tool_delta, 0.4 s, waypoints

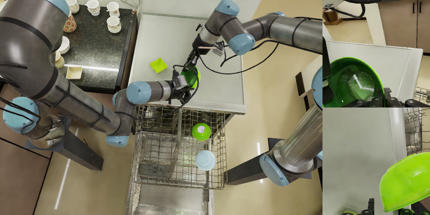R 127 809 564, -38 91 -18, -27 -29 -92, 30. L 143 813 457, 69 60 39, 33 22 -92, 5. Camera 940, 2 91 41, 100 -2 0

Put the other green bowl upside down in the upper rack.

R501501507500499500470 L500500500500500500495
